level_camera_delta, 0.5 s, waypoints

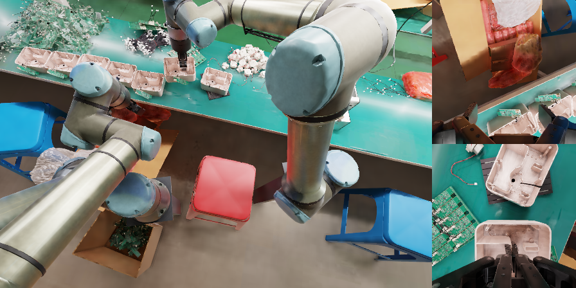R -91 685 594, 0 100 0, 13 0 -99, 3. L -283 665 402, -10 92 38, -83 -29 48, 87. Camera 790, 6 94 35, 100 -7 0

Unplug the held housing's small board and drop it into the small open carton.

R520433485500570500497 L586433569537540494501
